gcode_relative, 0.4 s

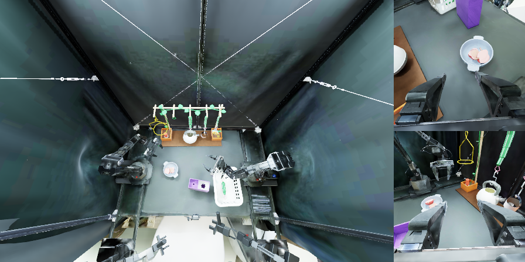R 54 -56 240, 49 86 -11, 87 -49 2, 60. L 128 289 145, -37 -73 -58, -86 50 -8, 57. Camera -217 19 1254, 44 -1 -90, 2 -100 2

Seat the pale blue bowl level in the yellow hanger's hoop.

T1 G91 G1 X0.0 Y0.0 Z0.0 A0.0 B0.0 C0.0 S60.2
T2 G91 G1 X-15.0 Y-5.3 Z-22.4 A1.1 B1.7 C-8.0 S58.1
